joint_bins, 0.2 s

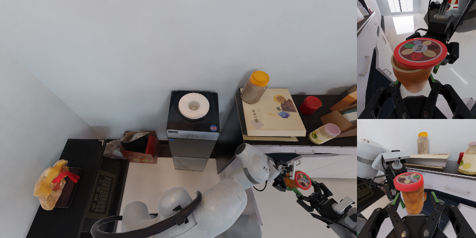R joints 3 -48 -94 -132 29 100 -116, 175 -583 471, 89 45 -13, 45 -89 -1, 86. L joints -89 29 25 -99 -96 130 115, 188 -568 426, -39 -80 -46, -90 44 0, 75. Camera 75 -20 1305, 51 1 -86, -4 -100 -4

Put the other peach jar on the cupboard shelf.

128 128 129 126 129 130 128 255 128 128 128 128 128 128 128 102
